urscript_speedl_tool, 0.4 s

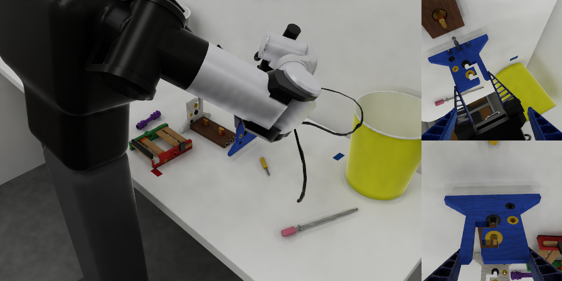R 93 708 988, -24 93 26, -69 2 -73, 66. L 27 628 1062, 68 70 -24, 66 -43 62, 78. Camera 822, -1 62 78, 100 1 0

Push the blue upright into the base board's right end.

speedl(in_tool([0.015, 0.003, 0.024, -0.04, 0.02, 0.00]), a=5) # right
rq_move(128) # right
speedl(in_tool([0.001, 0.001, -0.001, 0.00, 0.00, -0.01]), a=5) # left
rq_move(61) # left
